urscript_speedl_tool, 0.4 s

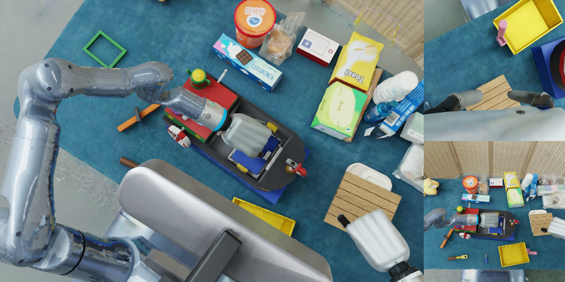R 310 843 -66, -15 98 -10, -56 0 83, 35, tips -15 100 119, -28 132 136, -31 81 85, -49 78 81, -63 79 64. L 85 952 164, -8 100 -5, 82 4 -58, 28, tips 17 98 119, 36 124 135, 29 80 71, 47 78 67, 63 84 55. Camera 1083, 0 99 17, 100 0 0

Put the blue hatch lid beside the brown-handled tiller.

speedl(in_tool([0.000, 0.000, 0.000, 0.00, 0.00, 0.00]), a=5) # right
rq_move(147) # right
set_thumb([0.000, 0.000, 0.000]) # right
set_index([0.000, 0.000, 0.000]) # right
set_middle([0.000, 0.000, 0.000]) # right
set_ring([0.000, 0.000, 0.000]) # right
set_little([0.000, 0.000, 0.000]) # right
speedl(in_tool([0.002, 0.000, 0.020, 0.00, 0.02, 0.00]), a=5) # left
rq_move(222) # left
set_thumb([-0.002, 0.002, -0.004]) # left
set_index([-0.001, -0.007, -0.002]) # left
set_middle([0.000, 0.000, 0.000]) # left
set_ring([0.000, 0.000, 0.000]) # left
set_little([0.000, 0.000, 0.000]) # left
